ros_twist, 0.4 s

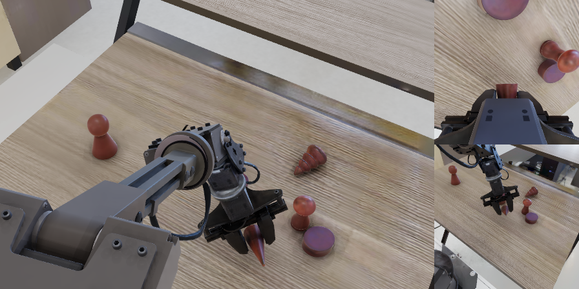R 243 -5 60, 6 -35 -93, 68 -67 29, 22. Camera -27 -108 585, 55 31 -78, 49 -87 0

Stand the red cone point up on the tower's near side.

twist: {linear: {x: -0.003, y: 0.048, z: 0.002}, angular: {x: -0.46, y: 0.40, z: 0.33}}
gripper: {position: 0.016}
